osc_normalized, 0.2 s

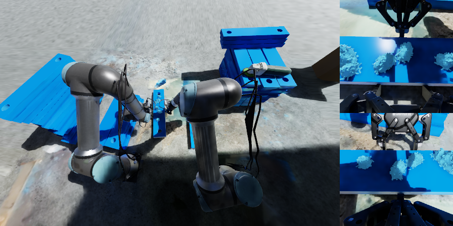R 497 125 17, -8 48 -87, 99 17 0, 0. L 476 257 4, 8 -49 -87, -99 -17 0, 88. Camera 73 -3 940, 41 9 -91, 11 -99 -5

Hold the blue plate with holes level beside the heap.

[0.000, 0.005, 0.009, 0.000, 0.000, 0.000, 1.00, 0.002, -0.004, 0.007, 0.000, 0.000, 0.000, -1.00]
